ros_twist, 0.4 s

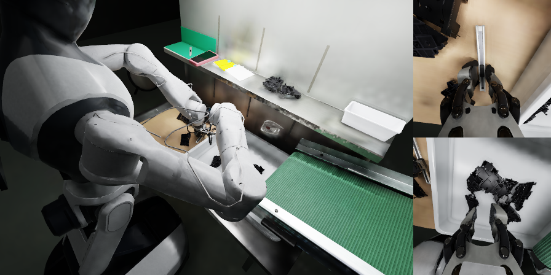R 445 -203 133, 30 10 -95, 31 -95 0, 29. L 489 34 14, 29 9 -95, 29 -96 0, 14. Camera -38 -570 803, 48 51 -71, 73 -68 0

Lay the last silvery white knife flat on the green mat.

right_twist: {linear: {x: 0.000, y: 0.000, z: 0.000}, angular: {x: 0.00, y: 0.00, z: 0.00}}
right_gripper: {position: 0.030}
left_twist: {linear: {x: 0.003, y: -0.001, z: 0.023}, angular: {x: 0.00, y: -0.01, z: 0.00}}
left_gripper: {position: 0.000}
